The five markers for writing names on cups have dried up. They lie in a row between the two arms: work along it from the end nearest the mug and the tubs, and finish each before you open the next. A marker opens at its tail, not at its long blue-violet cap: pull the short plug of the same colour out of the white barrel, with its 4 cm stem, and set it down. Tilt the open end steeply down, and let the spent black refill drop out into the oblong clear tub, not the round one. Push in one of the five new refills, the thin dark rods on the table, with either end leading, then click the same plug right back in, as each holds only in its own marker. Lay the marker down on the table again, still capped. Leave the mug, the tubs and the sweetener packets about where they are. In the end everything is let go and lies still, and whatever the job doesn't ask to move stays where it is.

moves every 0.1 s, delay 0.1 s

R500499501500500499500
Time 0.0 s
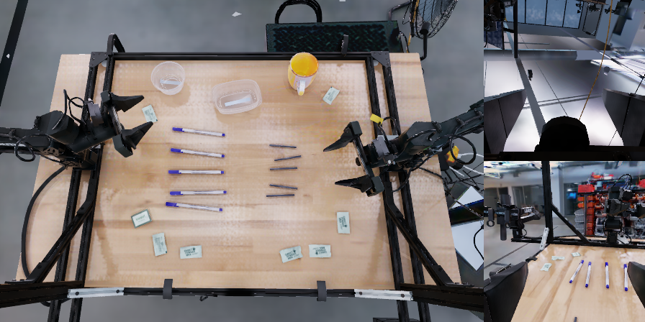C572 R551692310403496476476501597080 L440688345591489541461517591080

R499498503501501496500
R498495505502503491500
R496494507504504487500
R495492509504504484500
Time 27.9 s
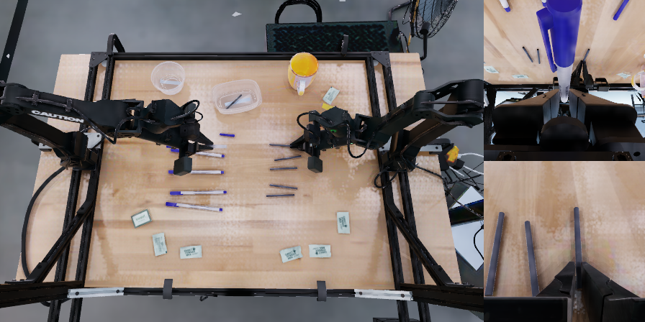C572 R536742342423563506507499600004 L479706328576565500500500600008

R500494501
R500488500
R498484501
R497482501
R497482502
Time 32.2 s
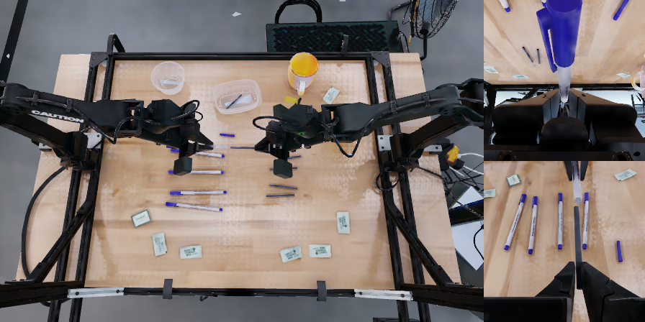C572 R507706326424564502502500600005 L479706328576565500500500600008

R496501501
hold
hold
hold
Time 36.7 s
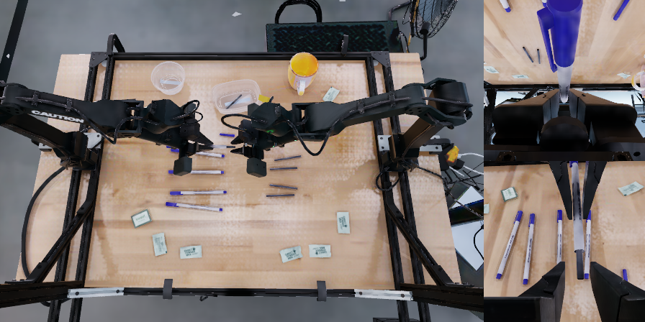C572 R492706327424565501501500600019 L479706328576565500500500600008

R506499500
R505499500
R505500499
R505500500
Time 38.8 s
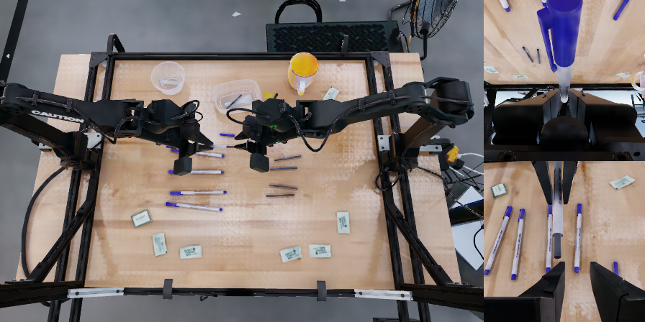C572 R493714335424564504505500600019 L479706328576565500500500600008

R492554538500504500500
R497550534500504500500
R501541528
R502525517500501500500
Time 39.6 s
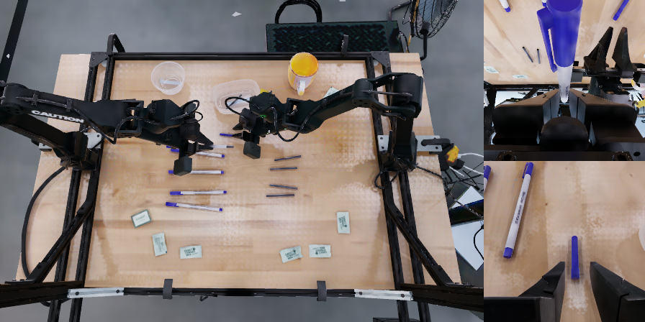C572 R491737350424564508511500599019 L479706328576565500500500600008

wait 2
R500503500
R500504500
R500506500
R500505500
R500505500
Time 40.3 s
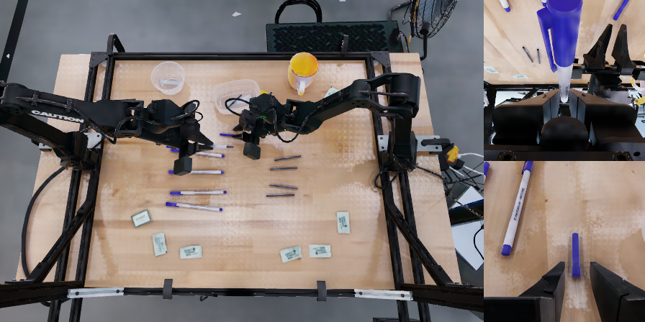C572 R491739350424564508511500599019 L479706328576565500500500600008

R500505500
R500506500
R500505501
R500505501
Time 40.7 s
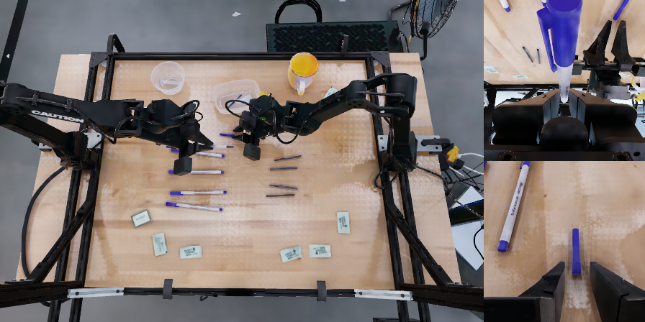C572 R491741350424564508511500599019 L479706328576565500500500600008

R500505500
R500505499500501500500
R500505500
R500504501
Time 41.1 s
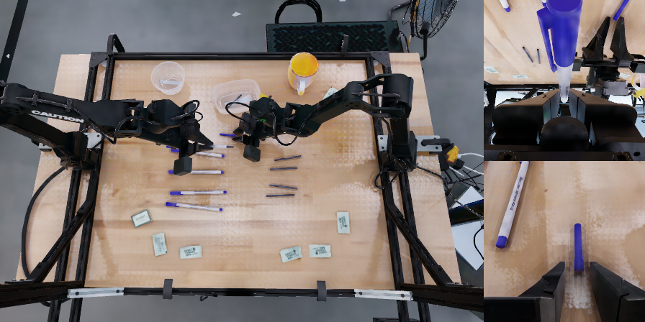C572 R491742350424564508511500599019 L479706328576565500500500600008

R500502501
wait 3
R501503501
hold
hold
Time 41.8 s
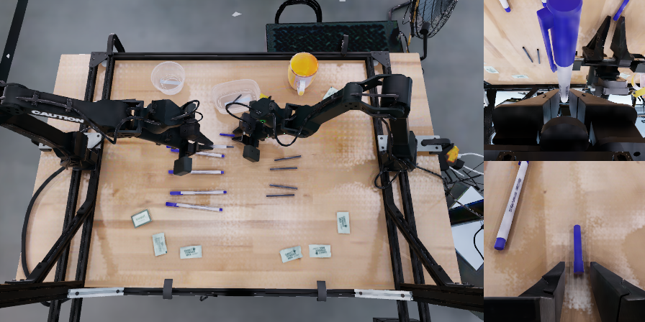C572 R491742350423564509511500599019 L479706328576565500500500600008

hold
R500501501
R499501502
R499501500500500500481
R501501500500500499481
R501501500500500499490
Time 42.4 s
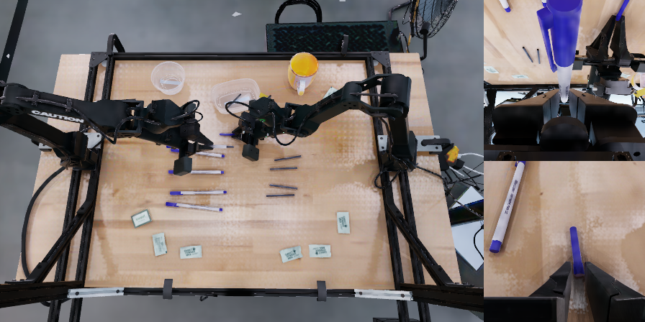C572 R491742351423563509512500599007 L479706328576565500500500600008

R501501499500500499494
R501501500500500500494
R501501499500500500494
hold
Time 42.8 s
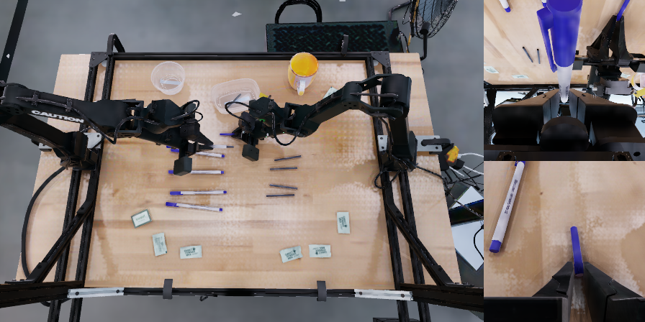C572 R491742351423563509512500599007 L479706328576565500500500600008

hold
R500495500
R500489500
R500484500
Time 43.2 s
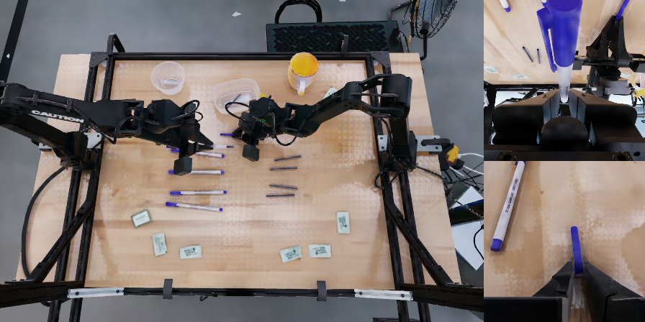C572 R492742350425565509512500599007 L479706328576565500500500600008

R498481500
R497482501
R497488502
R498494502
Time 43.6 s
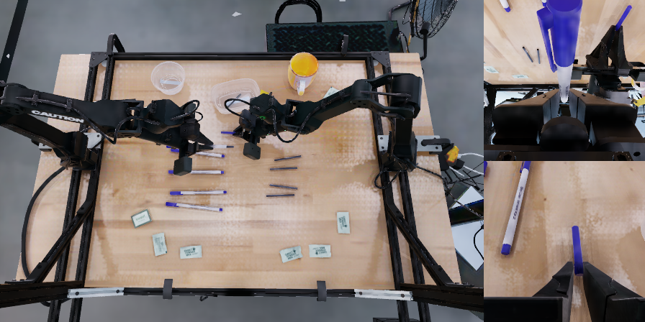C572 R492738350425566509512500599007 L479706328576565500500500600008

R498496501
R497495501
R498496501
R498495502
R498496501
R499498500
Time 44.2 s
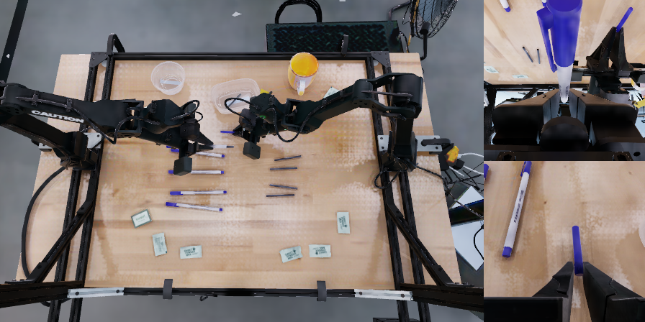C572 R491737350424565509512500599007 L479706328576565500500500600008

hold
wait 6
R501495496
R505483486500498500494
R512467474500497501494
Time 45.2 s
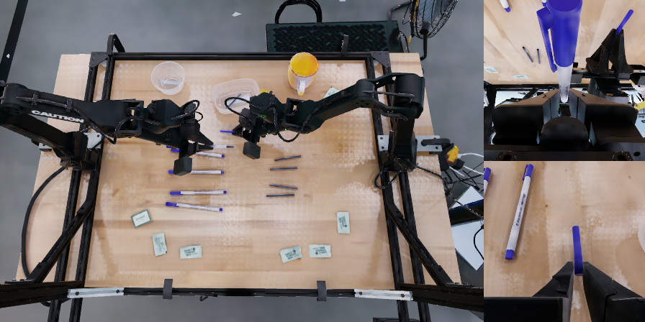C572 R492734348424564508511500599007 L479706328576565500500500600008

R519456466500496501494
R527454462500496501494
R532456462500495501494
R534462467500496501494
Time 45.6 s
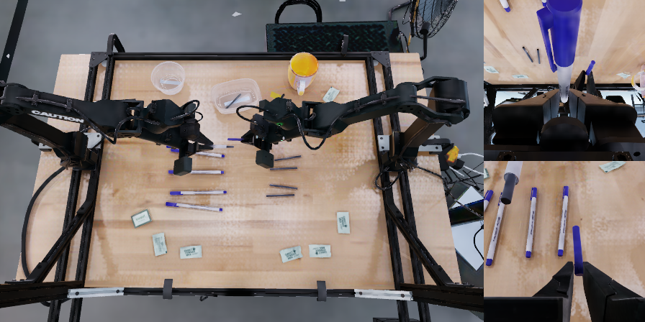C572 R502715334422563503504500600007 L479706328576565500500500600008

R530472476500497501494
R520484486
R508494494
R502499499
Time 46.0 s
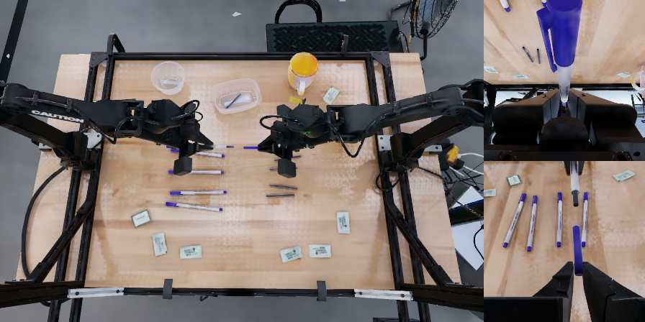C572 R510707327422562501501500600007 L479706328576565500500500600008

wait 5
R498500500
R496500500
R495499500
R497500501
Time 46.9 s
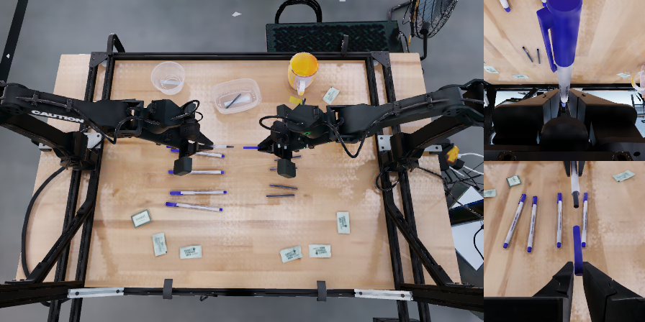C572 R509707327422562501501500600007 L479706328576565500500500600008

R498499500
hold
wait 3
R496499500
R494499500
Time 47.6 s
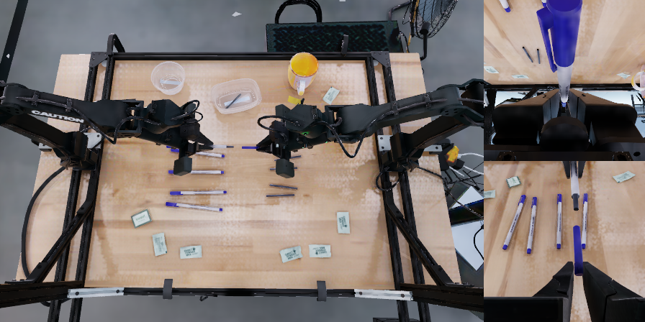C572 R508707327422562501502500600007 L479706328576565500500500600008

R492498501
R493499501
R494499501
R495498501
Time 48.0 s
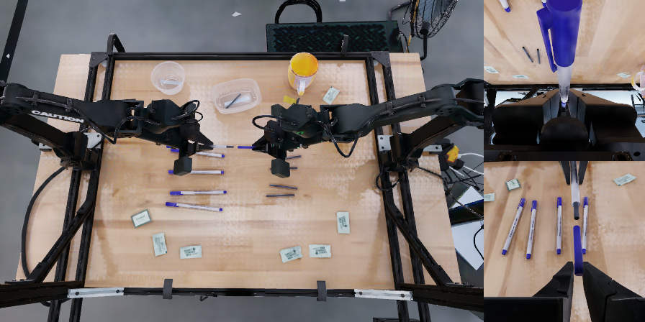C572 R506707327422562502502500600007 L479706328576565500500500600008

R495499501
R495499501
R495500500
R495500500
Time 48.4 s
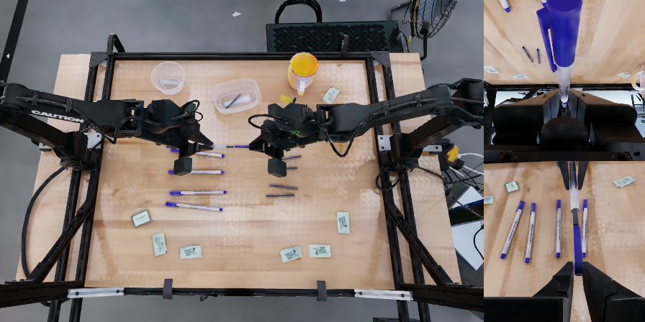C572 R503706327422562502502500600007 L479706328576565500500500600008

R495500499
R495498500
R495499500
R495499501
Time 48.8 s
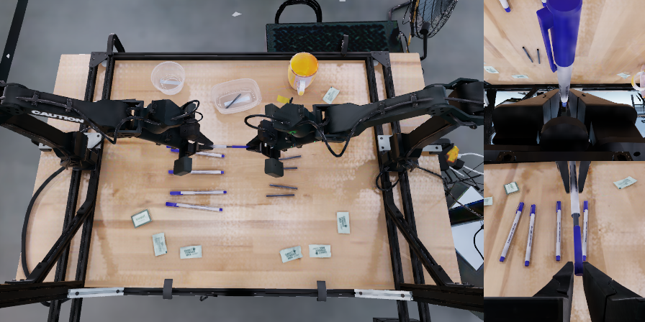C572 R502706327422562502502500600007 L479706328576565500500500600008

R495500500
R495500501
R497499501
hold
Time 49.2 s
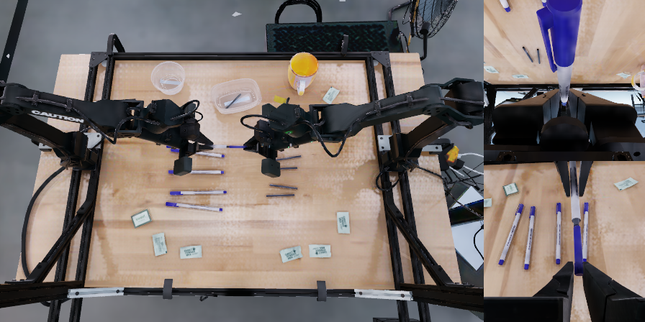C572 R500707327422562502502500600007 L479706328576565500500500600008

hold
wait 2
R498500500
R496499499
R497501499
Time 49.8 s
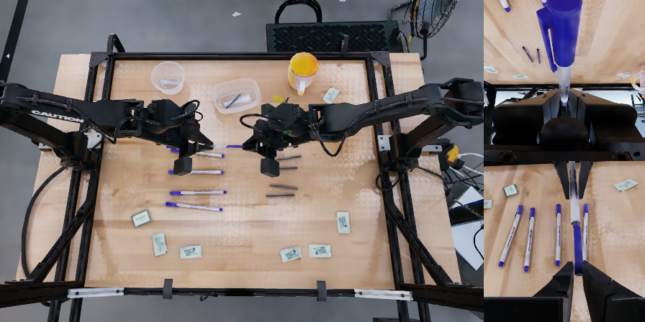C572 R499706327422562502502500600007 L479706328576565500500500600008

R496500500
R495501501
R496500501
hold
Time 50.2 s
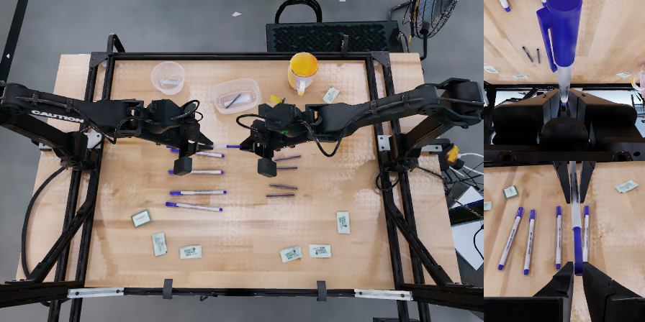C572 R498706327422562502502500600007 L479706328576565500500500600008

hold
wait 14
R494499499
R488499500
R486499500
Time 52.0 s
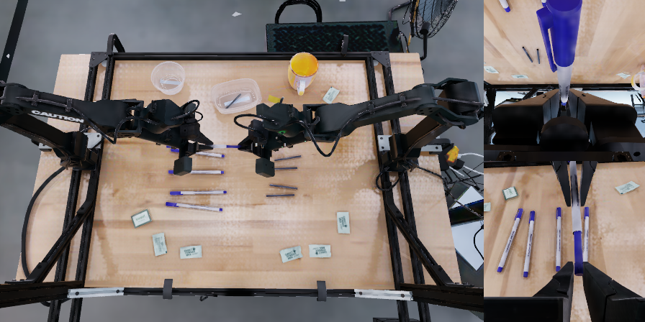C572 R495706327422562502502500600007 L479706328576565500500500600008

R487500501
R491500500
R493499500
R494500500
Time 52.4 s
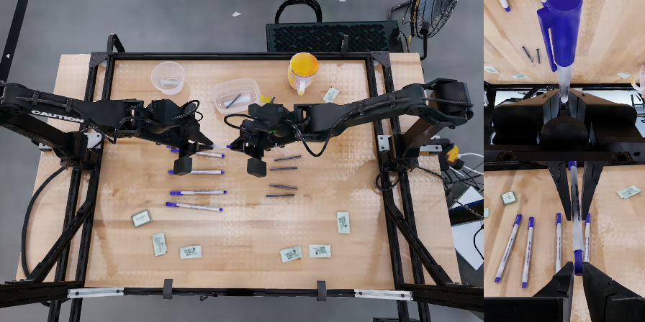C572 R491706327422562501502500600007 L479706328576565500500500600008

R494500499
R494500501
R494499501
R494499500
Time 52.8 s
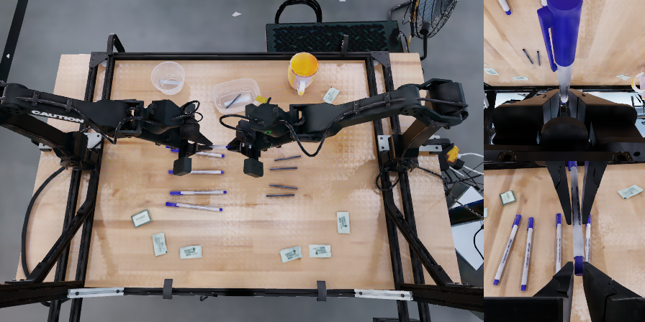C572 R490707327423564501502500600007 L478707328575566500500500600008

R495498500 L501498500
R497497500 L501497500
L501498500
hold
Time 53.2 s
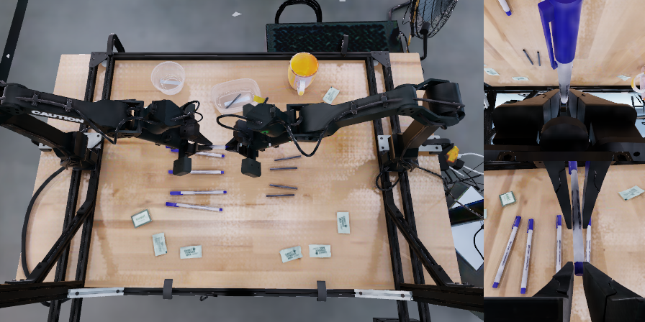C572 R488707327423563501502500600007 L479707328575566500500500600008

R501499501
R504499500
R503500500
R501499500500499501515
R501500500500499500515
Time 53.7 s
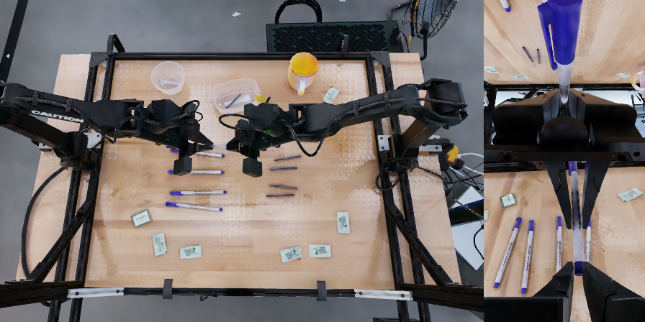C572 R489706327422562501502500600008 L479706328576565500500500600008

R500500500500500500512
hold
hold
hold
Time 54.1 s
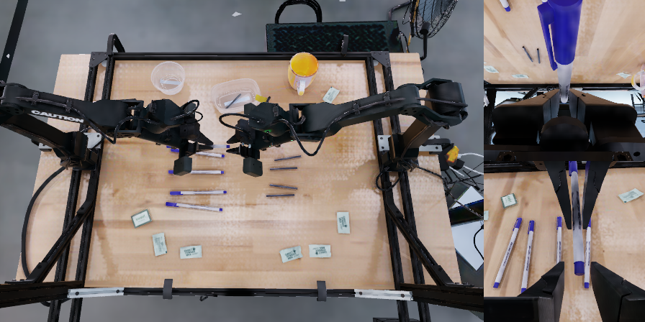C572 R489706327422562501501500600020 L479706328576565500500500600008

hold
R502500500
R504500500
R506500500
R506501500
R505500500
R505500499
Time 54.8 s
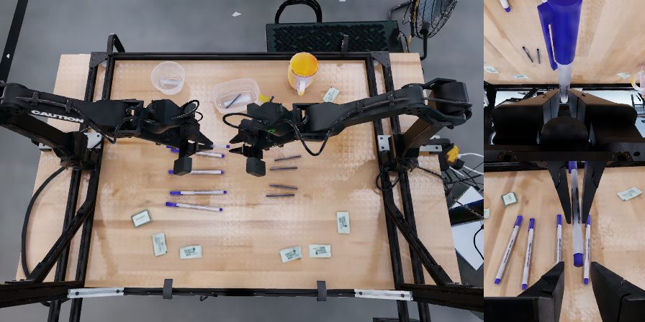C572 R491706327422562501501500600020 L479706328576565500500500600008

R503500500
R503496499
R503491499
R502493500
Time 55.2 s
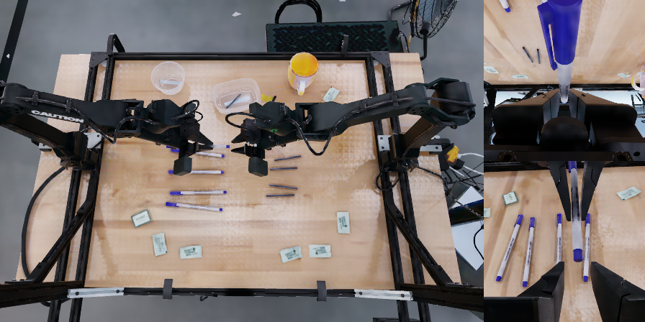C572 R493704327422562501501500600020 L479706328576565500500500600008

R501498500
hold
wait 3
L502504504
L504517513500502501493
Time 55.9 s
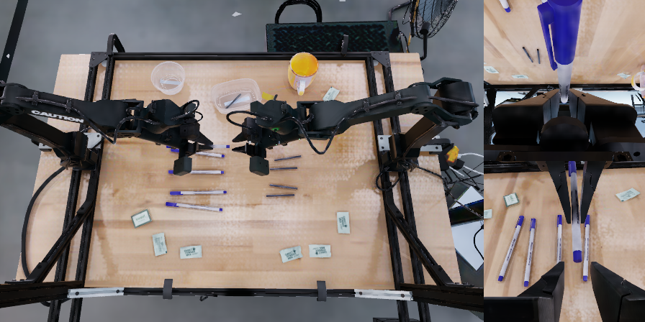C572 R493704327422562501501500600020 L479706328576565500500500600008

L505534526500503502493
L502546535501505502493
L496551540501505501493
L489551540500505500493
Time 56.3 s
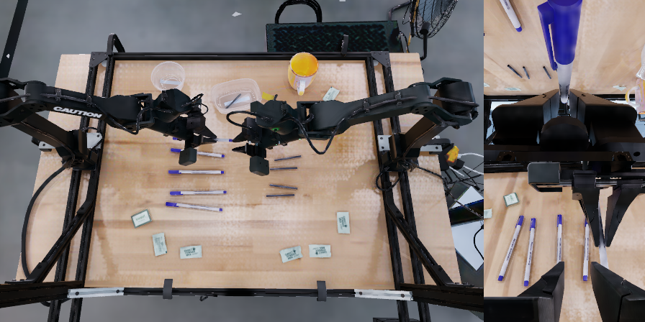C572 R493704327422562501501500600020 L479722341574567496505500600008

L485544535500505499493
L485533526500504498493
L488521515
L494509505
